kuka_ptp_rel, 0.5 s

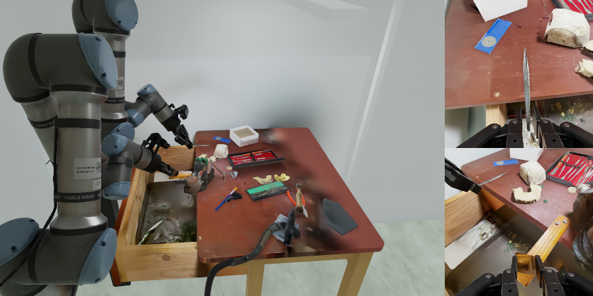R joints -7 -122 -137 25 62 32, 324 178 27, 53 47 -71, 66 -75 0, 27. L joints -35 -104 -159 9 61 58, 396 409 2, 54 -8 -84, -14 -99 1, 18. Camera 386 -820 742, 11 84 -53, 99 -12 1

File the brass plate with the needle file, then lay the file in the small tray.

R: GRIP(0.3)
L: PTP_REL {A1 -0.04, A2 0.16, A3 -0.05, A4 -0.08, A5 0.01, A6 -0.08}
L: GRIP(0.4)
